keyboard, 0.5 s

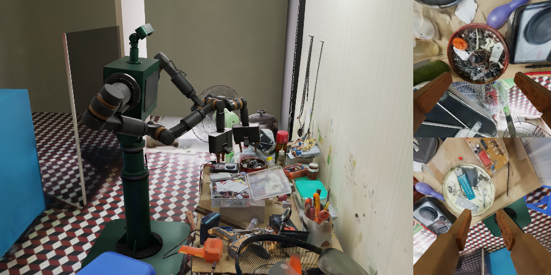R 70 777 1807, 2 100 0, -63 1 -78, 28. L 228 808 2013, 15 99 7, -97 13 22, 72. Camera 939, 0 34 94, 100 0 0

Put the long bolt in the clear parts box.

R> a1 f50 w2 x1 L> d18 f20 s7 i8 e8 j5
